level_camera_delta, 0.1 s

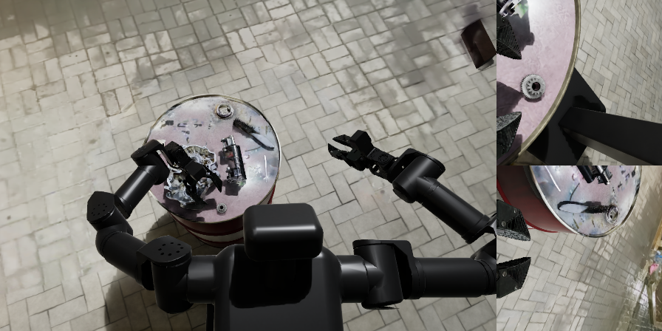R 292 1093 484, -46 65 61, 69 -18 70, 22. L -141 1245 322, 48 74 -47, -70 0 -71, 65. Camera 1298, -1 94 34, 100 1 0

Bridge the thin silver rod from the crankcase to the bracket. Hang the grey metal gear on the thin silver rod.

R517511495496505497499 L500500500500500500501
